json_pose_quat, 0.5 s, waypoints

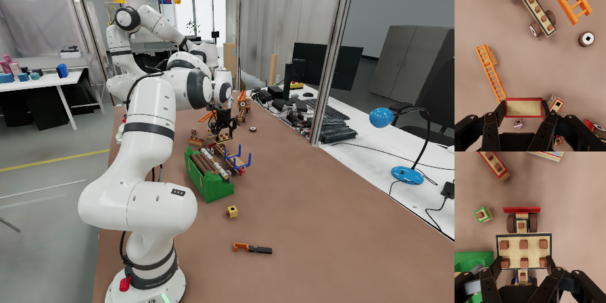R 424 74 126, 0 -2 -100, 99 12 0, 77. L 492 444 204, 6 2 -100, 38 -92 0, 63. Camera 53 -936 716, 30 79 -53, 93 -36 0
{"right": {"position": [0.424, 0.074, 0.126], "rotation": [0.007, 0.662, 0.749, -0.005], "gripper": 0.077}, "left": {"position": [0.492, 0.444, 0.204], "rotation": [0.005, -0.980, -0.195, -0.033], "gripper": 0.063}}

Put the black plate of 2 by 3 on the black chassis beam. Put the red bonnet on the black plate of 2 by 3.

{"right": {"position": [0.413, 0.074, 0.123], "rotation": [0.001, 0.659, 0.752, -0.002], "gripper": 0.037}, "left": {"position": [0.492, 0.445, 0.204], "rotation": [0.005, -0.980, -0.195, -0.034], "gripper": 0.022}}
